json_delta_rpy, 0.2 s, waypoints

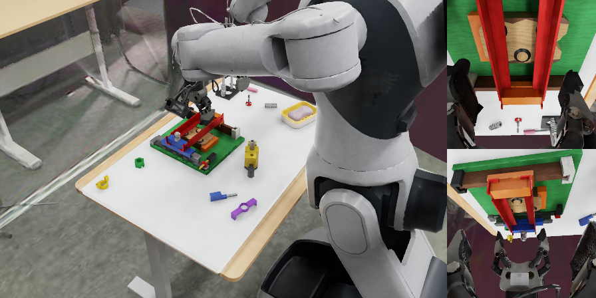R 436 -152 165, 5 37 -93, -99 15 1, 108. L 466 -8 109, 0 0 -100, 100 -3 0, 84. Camera -219 846 883, 43 -64 -64, -83 -56 0

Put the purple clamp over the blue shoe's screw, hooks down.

{"right": {"position": {"x": -0.1, "y": 0.5, "z": 0.3}, "rotation": {"roll": -0.2, "pitch": 0.0, "yaw": 0.0}, "grip": 0.90}, "left": {"position": {"x": 1.7, "y": -0.5, "z": 1.9}, "rotation": {"roll": -0.2, "pitch": -0.3, "yaw": 0.3}, "grip": 0.70}}
